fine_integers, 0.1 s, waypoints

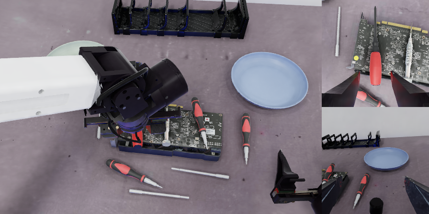R 237 -268 135, 97 20 -17, 18 -98 -13, 88. L 289 48 105, 40 7 -91, 20 -98 1, 44. Camera -38 -41 621, 59 7 -81, 11 -99 0
23731,-26840,13461,-22507,-775,-18677,8780,28866,4766,10466,-30268,-3124,-6452,4395

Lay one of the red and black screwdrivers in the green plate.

23732,-26841,13455,-22509,-775,-18674,8780,29072,4848,10331,-30213,-3117,-6515,4355
